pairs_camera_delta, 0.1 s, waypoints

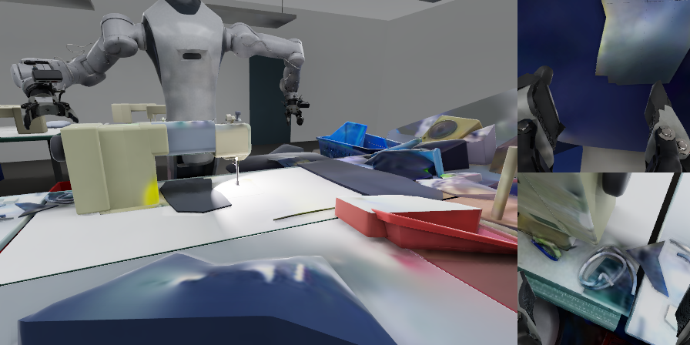R -615 -145 810, 57 72 -39, -71 21 -67, 121. L 218 -293 1650, 13 99 -1, -91 11 -39, 71. Camera 308, 0 -96 -27

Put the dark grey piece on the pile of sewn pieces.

done
